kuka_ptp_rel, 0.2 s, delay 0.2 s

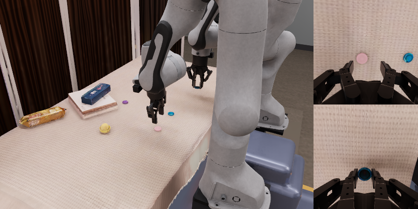R joints -35 -11 26 -170 26 156 10, 298 -309 71, -2 11 -99, -100 -1 2, 26. L joints 17 4 -47 -158 -12 162 -65, 341 42 65, -2 -11 -99, 3 -99 11, 56. Camera -123 952 715, 40 -77 -50, -89 -46 1

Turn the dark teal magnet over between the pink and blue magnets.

R: PTP_REL {A1 1.73, A2 1.22, A3 -2.77, A4 2.63, A5 4.71, A6 -6.21, A7 -3.65}
R: GRIP(0.0)
L: PTP_REL {A1 0.96, A2 -1.45, A3 3.58, A4 0.57, A5 -16.48, A6 -7.13, A7 18.61}
L: GRIP(56.2)
